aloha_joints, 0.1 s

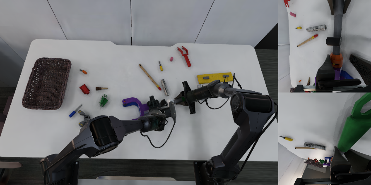R joints -6 118 -56 51 41 25, 339 -219 27, 9 54 -83, -95 -21 -24, 22. L joints -66 133 -86 47 40 -23, 289 -89 31, 52 -5 -85, -83 -23 -50, 64. Camera -9 15 903, 41 -3 -91, -1 -100 3
[-1.149, 2.326, -1.498, 0.816, 0.702, -0.402, 0.65, -0.102, 2.052, -0.970, 0.895, 0.722, 0.434, 0.22]

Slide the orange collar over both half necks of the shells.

[-1.134, 2.320, -1.483, 0.836, 0.712, -0.417, 0.64, -0.101, 2.052, -0.970, 0.897, 0.721, 0.434, 0.00]
